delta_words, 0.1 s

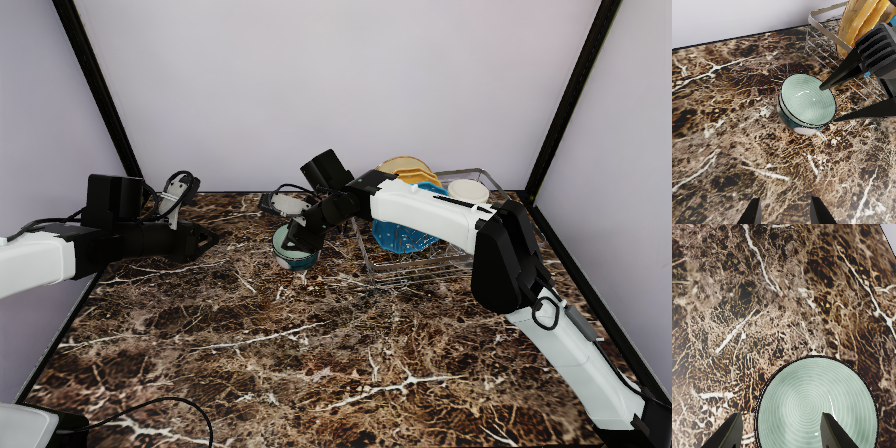R -99 545 594, -65 71 27, 18 -20 96, 49. L -243 482 524, 52 55 65, 84 -19 -51, 31. Camera 667, 0 65 76, 100 0 0

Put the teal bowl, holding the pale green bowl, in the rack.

R left 13 down 42 near 8 tipnear 2 tipright 2 close 1 L right 0 tipaway 0 open 1
